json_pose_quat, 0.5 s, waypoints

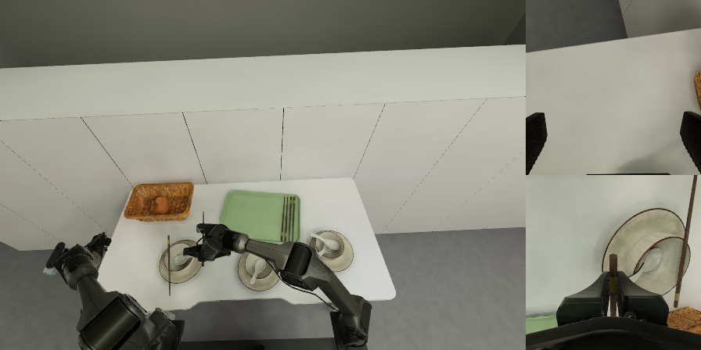R 226 194 122, 5 42 -91, -10 91 41, 6. L 201 535 210, 33 37 -87, 93 -25 25, 99. Camera -115 -40 987, 65 0 -76, -4 -100 -3
{"right": {"position": [0.226, 0.194, 0.122], "rotation": [0.036, -0.043, 0.976, 0.212], "gripper": 0.006}, "left": {"position": [0.201, 0.535, 0.210], "rotation": [0.040, -0.748, -0.611, -0.256], "gripper": 0.099}}

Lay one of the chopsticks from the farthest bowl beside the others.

{"right": {"position": [0.311, 0.009, 0.100], "rotation": [0.060, 0.027, 0.994, 0.087], "gripper": 0.000}}
